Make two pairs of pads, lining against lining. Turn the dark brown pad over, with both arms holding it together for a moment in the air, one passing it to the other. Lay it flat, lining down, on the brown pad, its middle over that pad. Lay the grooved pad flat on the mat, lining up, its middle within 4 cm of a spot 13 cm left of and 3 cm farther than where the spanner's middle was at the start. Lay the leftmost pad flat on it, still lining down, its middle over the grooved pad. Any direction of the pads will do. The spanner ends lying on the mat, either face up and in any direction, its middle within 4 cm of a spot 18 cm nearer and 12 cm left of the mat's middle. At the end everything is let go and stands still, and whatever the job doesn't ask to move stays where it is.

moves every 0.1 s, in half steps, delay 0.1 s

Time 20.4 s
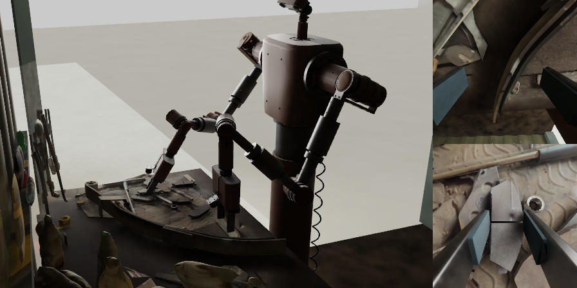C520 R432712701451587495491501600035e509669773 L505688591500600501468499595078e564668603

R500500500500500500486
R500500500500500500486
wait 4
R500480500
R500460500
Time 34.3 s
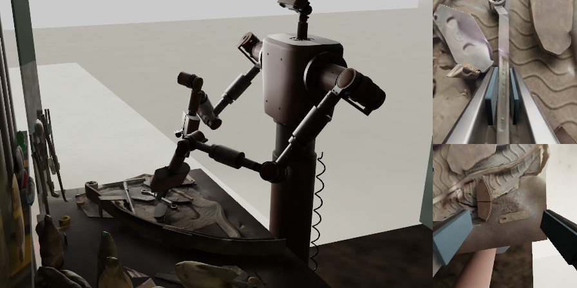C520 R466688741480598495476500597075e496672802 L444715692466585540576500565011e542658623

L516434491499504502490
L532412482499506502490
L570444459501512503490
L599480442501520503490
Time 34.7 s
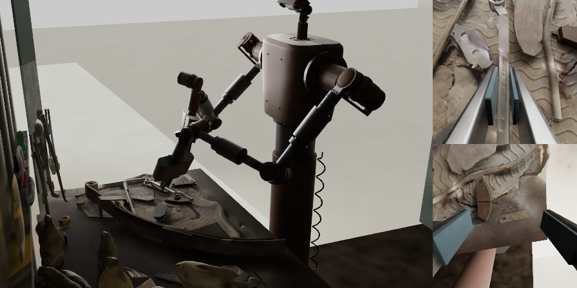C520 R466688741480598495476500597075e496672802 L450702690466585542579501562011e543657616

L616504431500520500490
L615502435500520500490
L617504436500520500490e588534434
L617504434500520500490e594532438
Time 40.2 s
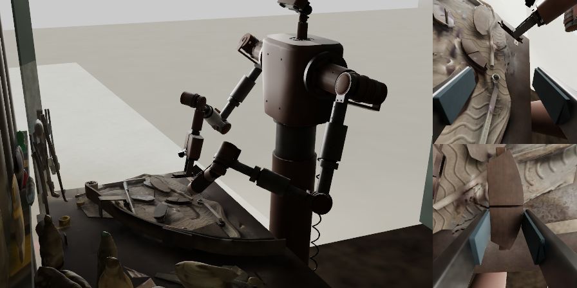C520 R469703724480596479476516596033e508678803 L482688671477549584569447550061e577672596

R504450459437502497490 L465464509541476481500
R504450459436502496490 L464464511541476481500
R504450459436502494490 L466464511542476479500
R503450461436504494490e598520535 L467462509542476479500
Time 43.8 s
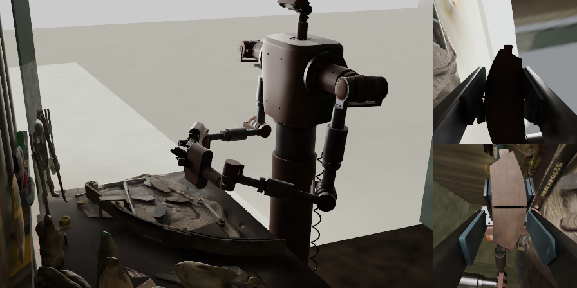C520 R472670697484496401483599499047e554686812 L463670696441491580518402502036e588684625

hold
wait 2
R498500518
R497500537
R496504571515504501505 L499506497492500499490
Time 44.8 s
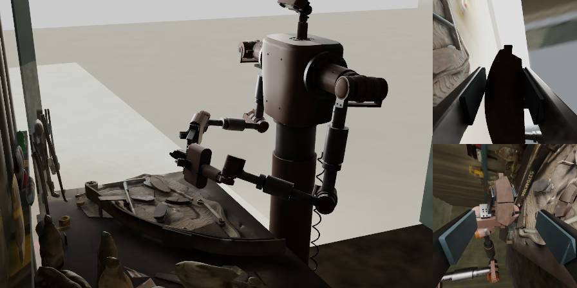C520 R471672716479520404486596523065e551685829 L462674695441506580516403519036e585682616

R493508572554508509508 L493536491437502503490
R494502551538506507506 L491536490437502503490
R495500532526504505500 L489536490438502501490
R496500516512502502500 L490534492438502501490
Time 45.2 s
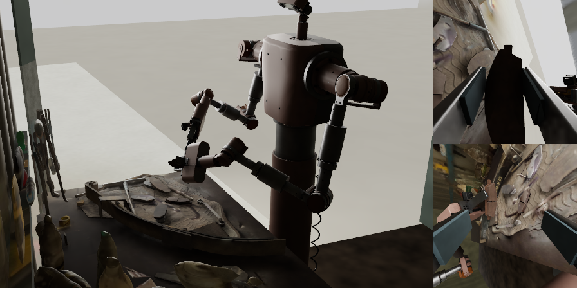C520 R471673728474549417484583554077e541684836 L461682693442540571516420558036e576678610

R499498504 L490532492440502502490
L490534492441502500490
L488534491439502499490
L488534491439502499490
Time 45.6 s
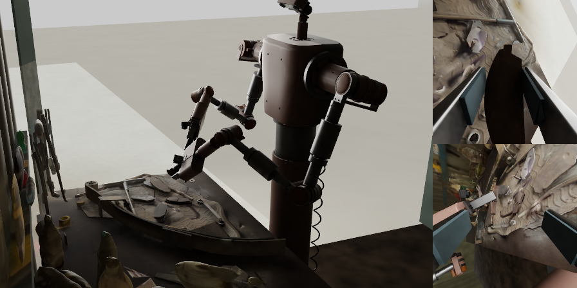C520 R470673730473551419484581557077e539684836 L459689691443564552516447583036e566674613

L488534491439502499490
L491558495447502500490
L492578497455502501490e495506560
L499584497470500500490e519522558
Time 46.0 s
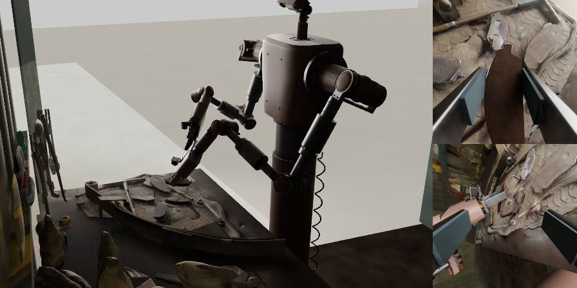C520 R471673730473551419484581557077e539684836 L457697689444580522517485597036e554668620

L503574503484498498490
L502550501492500499490
L501532498
L500514500e519512519
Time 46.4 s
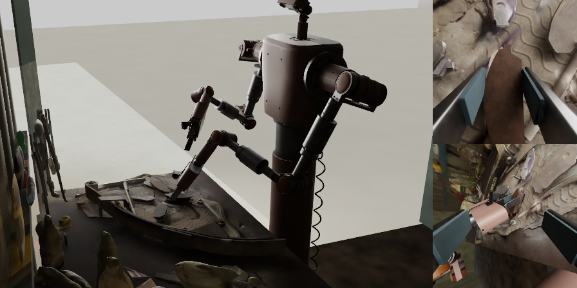C520 R471673730473551419484581557077e539684836 L458712688445583509517500599036e557671628

L501506498e516510521
hold
hold
hold
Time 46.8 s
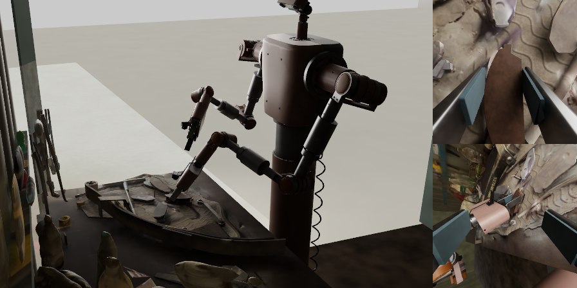C520 R471673730473551419484581557077e539684836 L457713689444582509518501598036e559673630

hold
L500500500500500500517
L500500500500500500517
L498500499500500500507
hold
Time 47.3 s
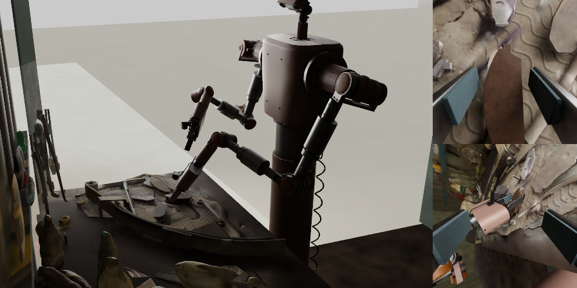C520 R471673730473551419484581557077e539684836 L457713689444582509518501598053e559673630

hold
hold
L507482498
L513464498
L534434495500500500505
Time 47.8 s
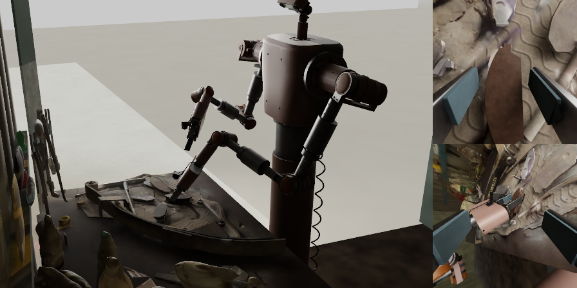C520 R471673730473551419484581557077e539684836 L458711688444583510517500598053e560673630

L552414491500500500505e512508507
L563408491502500501511e517512511
L565414490502500501510
L550436492499500502506
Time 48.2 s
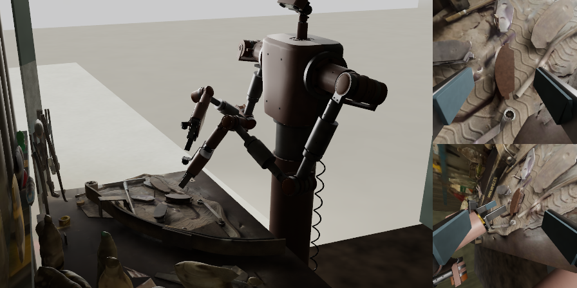C520 R471673730473551419484581557077e539684836 L469695686444583509517500599065e561674631

L531458496
L515482499
L504494499
hold
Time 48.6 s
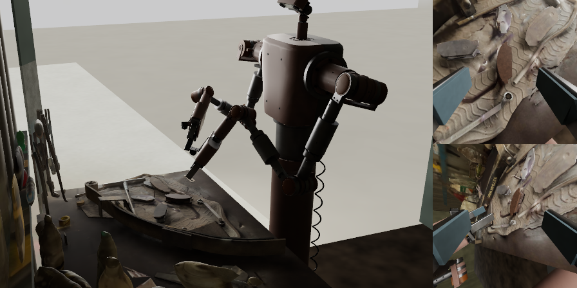C520 R471673730473551419484581557077e539684836 L474687686444582509517501599069e562674631

hold
hold
hold
hold
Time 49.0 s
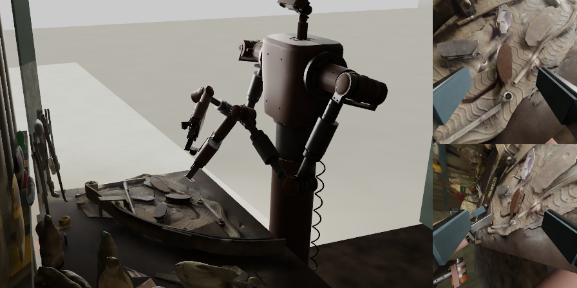C520 R471673730473551419484581557077e539684836 L474687686444582509517501599069e562674631

hold
hold
hold
hold
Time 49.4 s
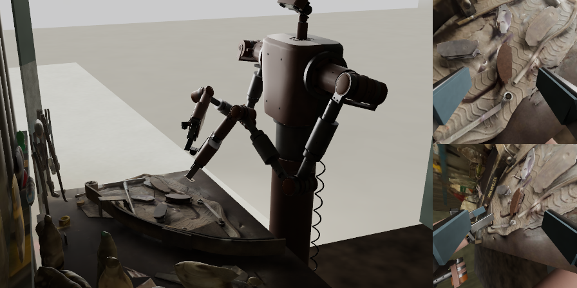C520 R471673730473551419484581557077e539684836 L474687686444582509517501599069e562674631

hold
hold
hold
hold
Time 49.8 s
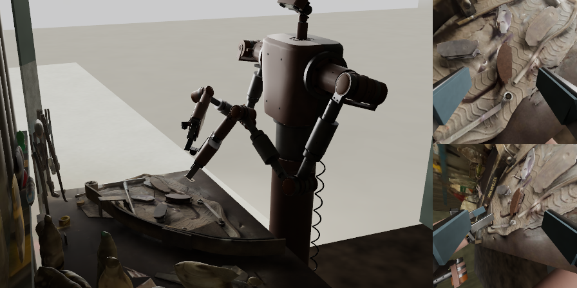C520 R471673730473551419484581557077e539684836 L474687686444582509517501599069e562674631

done
